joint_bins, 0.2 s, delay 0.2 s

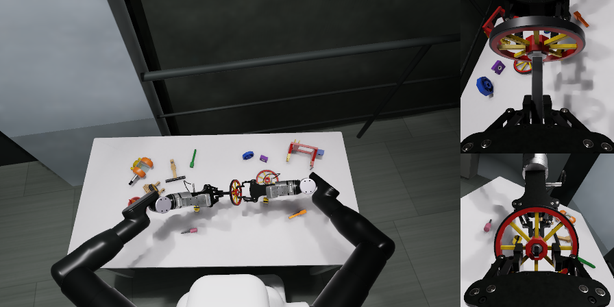R joints 65 45 -92 -70 49 -42 43, 451 -66 167, 5 97 -22, 92 4 40, 34. L joints -69 54 94 -97 -33 -3 -25, 457 19 138, 26 -84 -47, -91 -6 -41, 12. Camera 50 -2 1277, 46 -3 -89, -6 -100 0

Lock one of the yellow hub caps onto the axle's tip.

127 134 126 133 135 133 137 144 127 130 128 124 131 132 131 0
